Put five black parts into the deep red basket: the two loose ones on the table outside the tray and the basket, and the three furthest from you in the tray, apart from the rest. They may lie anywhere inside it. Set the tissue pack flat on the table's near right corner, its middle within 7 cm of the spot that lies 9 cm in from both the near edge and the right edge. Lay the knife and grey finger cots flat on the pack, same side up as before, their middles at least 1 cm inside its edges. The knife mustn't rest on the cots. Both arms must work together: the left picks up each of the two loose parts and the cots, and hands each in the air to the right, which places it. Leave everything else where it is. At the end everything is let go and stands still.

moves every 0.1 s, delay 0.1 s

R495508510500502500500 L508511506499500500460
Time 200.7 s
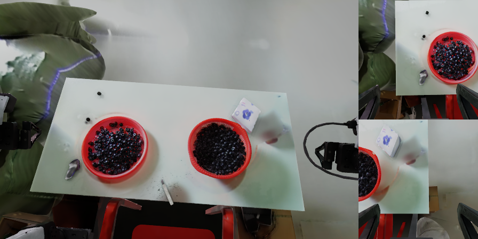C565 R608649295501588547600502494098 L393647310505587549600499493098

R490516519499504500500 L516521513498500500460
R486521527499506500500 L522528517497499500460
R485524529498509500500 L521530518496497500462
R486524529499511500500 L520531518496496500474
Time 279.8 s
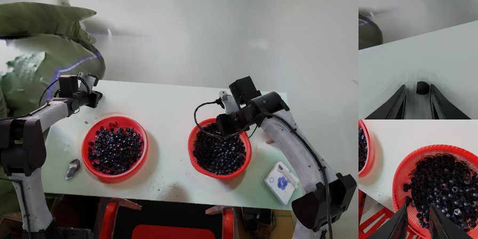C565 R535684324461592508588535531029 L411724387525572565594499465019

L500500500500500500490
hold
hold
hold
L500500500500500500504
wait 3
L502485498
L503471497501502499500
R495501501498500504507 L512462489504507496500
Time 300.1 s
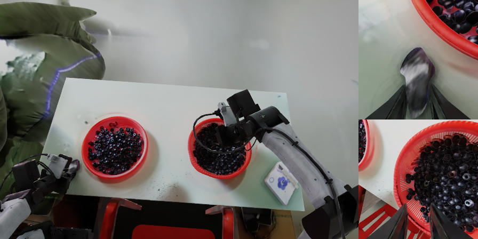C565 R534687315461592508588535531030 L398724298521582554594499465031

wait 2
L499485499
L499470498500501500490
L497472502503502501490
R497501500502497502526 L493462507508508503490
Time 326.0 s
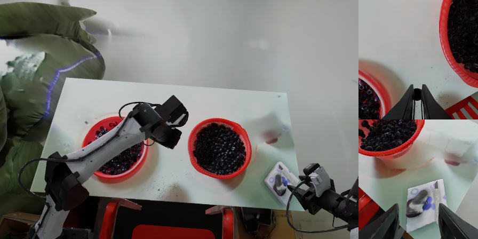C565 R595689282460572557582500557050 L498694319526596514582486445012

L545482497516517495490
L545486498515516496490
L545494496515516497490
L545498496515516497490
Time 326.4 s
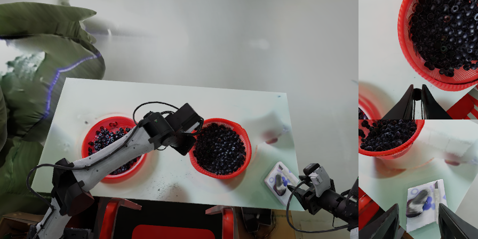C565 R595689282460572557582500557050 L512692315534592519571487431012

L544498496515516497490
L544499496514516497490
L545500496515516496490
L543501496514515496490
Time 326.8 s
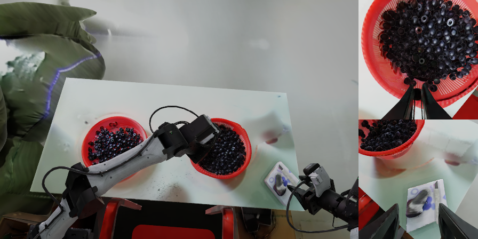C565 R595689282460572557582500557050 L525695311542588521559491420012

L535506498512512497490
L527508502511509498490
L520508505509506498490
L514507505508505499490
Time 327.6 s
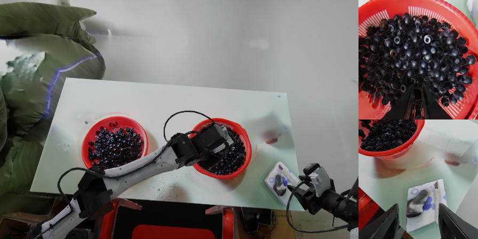C565 R595689282460572557582500557050 L535702310548584523550496413012

L505513502504502502490
L505511502504502501490
L505510502504502501490
L505508502504502502490
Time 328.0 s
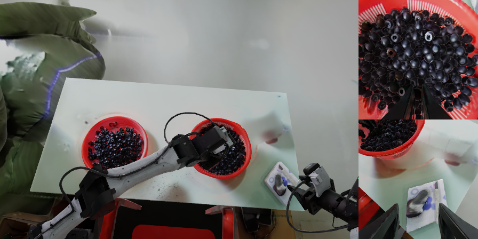C565 R595689282460572557582500557050 L536705310548585523549496413012

L505505501504502501490
L505503502504501501490
L505500502505501501490
L505499502505501501490
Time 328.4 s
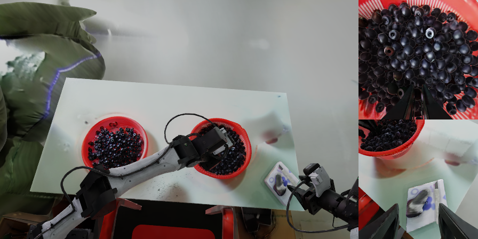C565 R595689282460572557582500557050 L535706310548585523549496413012

L505499501504501500490
L505498502504501500490
L504497502503501499490
L502497503
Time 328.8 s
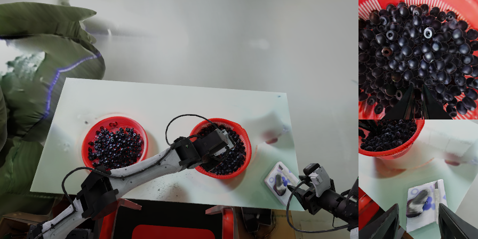C565 R595688282460572557582500557050 L536707310547585525549499413012

L502496502
L501497501
L501497501
L501497500
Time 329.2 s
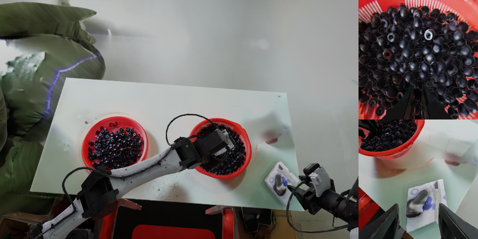C565 R595688282460572557582500557050 L536707310547584526548500412012

L501497500
L501497501
L501497500
L501497500
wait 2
L500499500500500500516
L500498500500500500516
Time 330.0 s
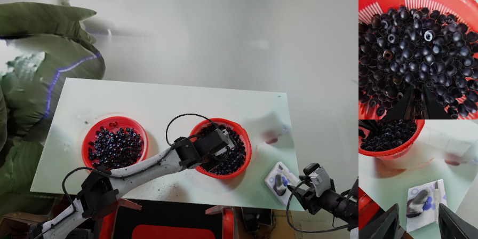C565 R595688282460572557582500557050 L537707310548584526548500412014

L500499500500500500512
hold
L495487497
L492473495
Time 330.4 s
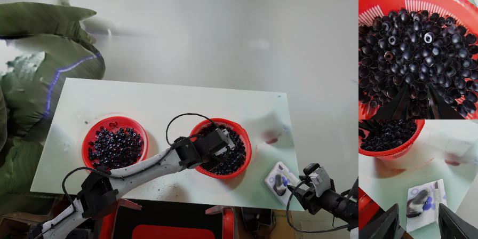C565 R595688282460572557582500557050 L536706310547584526548500412026

L486453492
L485433491502500497500
L480415488503500495500
L488424492504500492500
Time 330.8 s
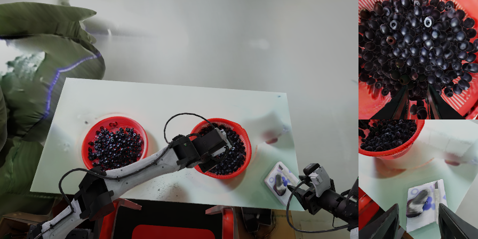C565 R595688282460572557582500557050 L530699307541588523548500412026

L485423490504500492500
L482438488502500495500
L481445488502500497500
L489456492502500495500
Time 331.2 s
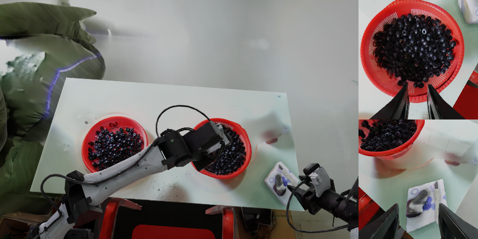C565 R595688282460572557582500557050 L525682304544587524548500412026

L494466495502500495500
L496476496502500496500
L496481496501500497500
L496481496501500497500
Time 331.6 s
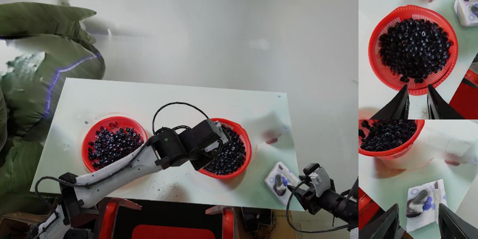C565 R595688282460572557582500557050 L525678304545586525548500412026

L496481496501500497500
L497483496501500497500
L498488497
L499496498
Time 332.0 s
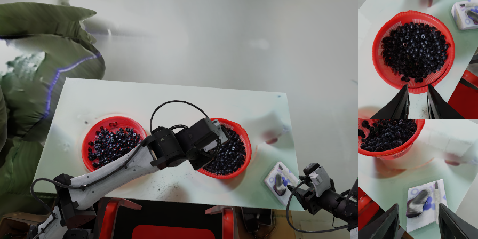C565 R595688282460572557582500557050 L524672304548583526548500412026

L499504499
L500507500
L500507500
L500506500
L500506500
L499506500
L500506500
L500505500
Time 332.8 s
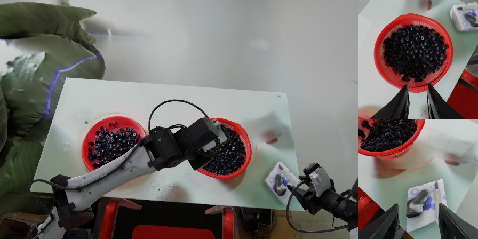C565 R595688282460572557582500557050 L523672303548584526548500412026

L500503501
L500503501
L500503500
L500503500
L501502501
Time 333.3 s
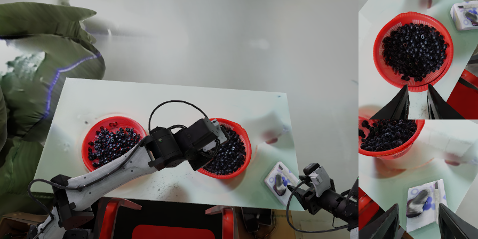C565 R595688282460572557582500557050 L523673303548584526548500412026

hold
hold
hold
hold
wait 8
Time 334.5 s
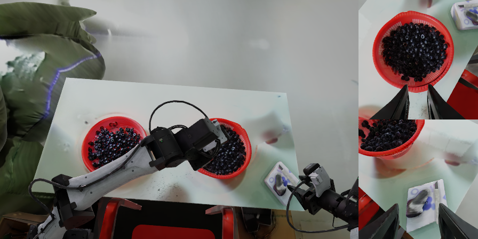C565 R595688282460572557582500557050 L524673303548584526548500412026

done
